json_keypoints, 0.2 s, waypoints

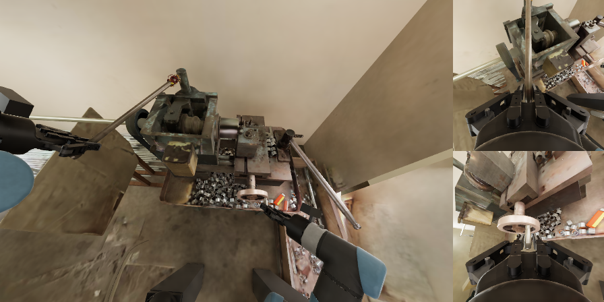R 384 -109 236, 53 58 -62, 1 -73 -68, 20. L 472 436 477, 44 -23 -87, -46 -89 0, 19. Camera 280 41 800, 52 3 -85, 7 -100 1
{"right": {"points": [320.0, -178.0, 310.5, 383.4, -93.9, 249.7, 383.7, -123.2, 222.6]}, "left": {"points": [419.4, 463.0, 581.6, 463.3, 418.2, 477.4, 481.1, 453.0, 477.3]}}

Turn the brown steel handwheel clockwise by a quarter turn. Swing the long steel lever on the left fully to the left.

{"right": {"points": [319.5, -188.0, 277.7, 382.7, -97.1, 227.2, 382.8, -122.7, 197.0]}, "left": {"points": [429.5, 483.5, 580.6, 471.3, 436.8, 476.4, 490.8, 470.7, 476.4]}}
